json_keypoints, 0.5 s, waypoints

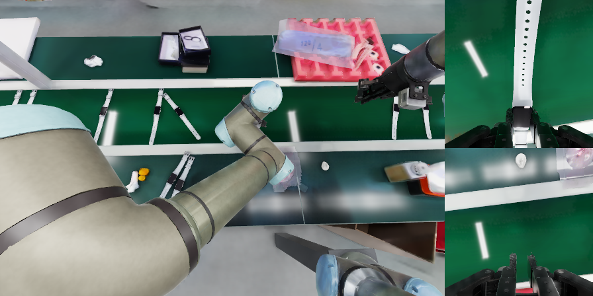R 536 -372 226, 17 -1 -98, 13 99 2, 16. L 623 -90 68, 48 -15 -87, 29 96 0, 23. Camera 222 71 710, 32 -2 -95, -3 -100 1
{"right": {"points": [515.4, -371.2, 344.0, 533.8, -389.8, 225.5, 538.6, -354.1, 226.1]}, "left": {"points": [565.2, -72.7, 171.4, 629.0, -69.9, 67.6, 616.5, -110.7, 67.5]}}

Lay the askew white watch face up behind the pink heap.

{"right": {"points": [618.4, -341.2, 253.5, 618.3, -359.1, 133.5, 625.1, -323.4, 133.7]}, "left": {"points": [571.0, -167.8, 132.7, 632.0, -169.9, 28.9, 627.9, -189.6, 28.9]}}
